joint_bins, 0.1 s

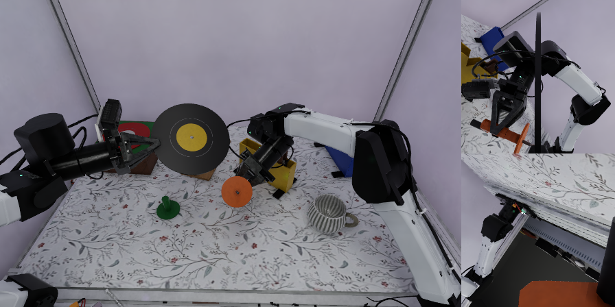R joints 39 137 125 -79 -63 49, 269 6 160, -58 69 -43, -43 -71 -56, 20. L joints -22 56 36 17 41 -56, 263 176 311, 45 -89 -5, -44 -27 86, 3. Camera -166 -6 654, 76 3 -65, 3 -100 -2

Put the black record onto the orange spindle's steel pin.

128 128 128 128 128 128 0 122 130 127 129 129 135 0
